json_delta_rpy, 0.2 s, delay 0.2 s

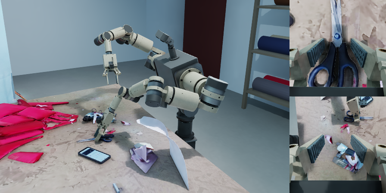R 500 -81 268, 2 50 -87, 100 -4 0, 51. L 656 130 15, 51 -5 -86, -9 -100 0, 50. Base. Head -8 58. Camera 877 1623 808, -31 -89 -34, -94 33 0

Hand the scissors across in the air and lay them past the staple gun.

{"right": {"grip": 0.65}, "left": {"position": {"x": 0.2, "y": 0.1, "z": 0.5}, "grip": 0.00}}
